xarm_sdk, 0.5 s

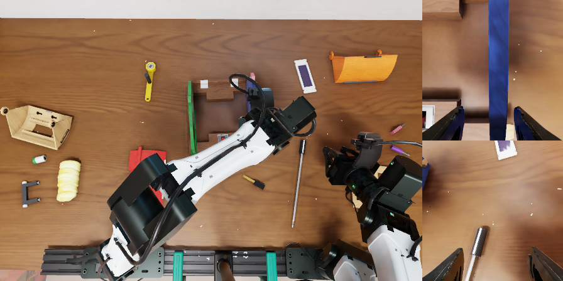R 268 -277 100, 80 19 -57, 5 -97 -25, 48. L 338 -76 97, 50 3 -86, 6 -100 0, 38. Camera 63 34 786, 32 0 -95, 1 -100 0
right.set_servo_cartesian([268.4, -276.6, 100.4, -156.0, -51.7, -16.0])
right.set_gripper_position(448)
left.set_servo_cartesian([338.1, -76.3, 97.0, -179.7, -30.3, 3.1])
left.set_gripper_position(354)

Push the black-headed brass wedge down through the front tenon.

right.set_servo_cartesian([239.9, -231.2, 93.7, -166.3, -50.2, 7.2])
right.set_gripper_position(446)
left.set_servo_cartesian([324.2, -67.2, 142.3, -179.2, -29.4, 2.8])
left.set_gripper_position(353)
